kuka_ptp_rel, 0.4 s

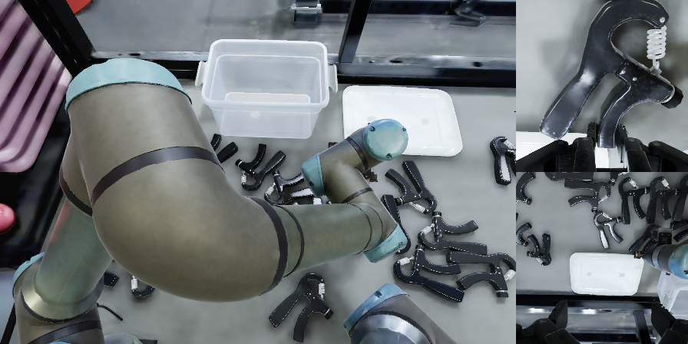R joints 44 -127 110 -95 -71 -42, 373 -373 433, 47 -2 -88, 1 100 -2, 88. L joints 28 -50 95 -151 -66 -55, 550 -204 22, 47 -2 -88, 4 100 0, 24. Camera 75 1 765, 47 5 -88, 5 -100 -2

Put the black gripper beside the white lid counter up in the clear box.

L: PTP_REL {A1 -0.05, A2 -1.71, A3 -0.35, A4 2.19, A5 -0.08, A6 -0.08}
L: GRIP(0.0)
